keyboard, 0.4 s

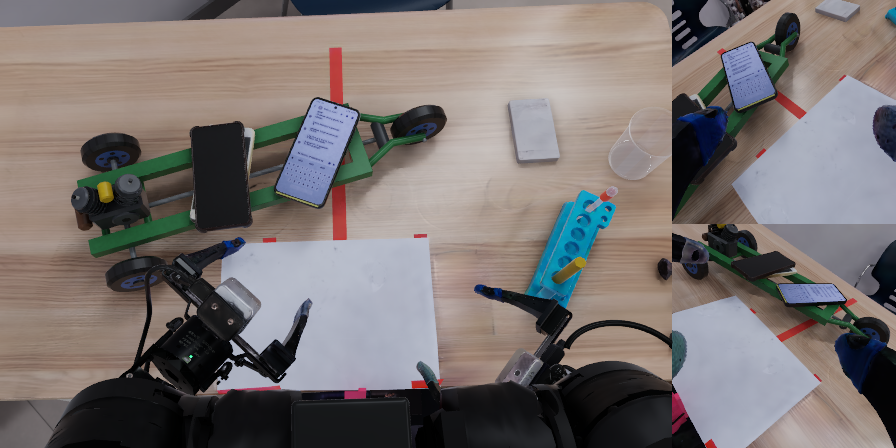R 106 675 117, -75 20 63, 60 -20 77, 93. L -85 692 183, 57 32 75, 74 19 -64, 93. Camera 890, -2 94 33, 100 2 0

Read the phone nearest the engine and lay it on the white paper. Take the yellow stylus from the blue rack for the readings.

R> d21 f1 w7 k5 e5 l2 x54 L> a11 f9 w18 k3 q6
